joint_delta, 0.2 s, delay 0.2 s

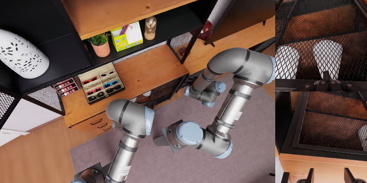R joints -139 -145 -128 28 127 127, 353 -664 -410, 67 14 -72, -21 98 0, 52. L joints -138 -161 -113 38 112 150, 370 -166 -521, 62 -13 -78, 21 98 0, 0. Camera 53 -28 644, 35 -17 -92, -44 -90 0

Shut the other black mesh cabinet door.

R500500500500500500501 L501482541505514511500
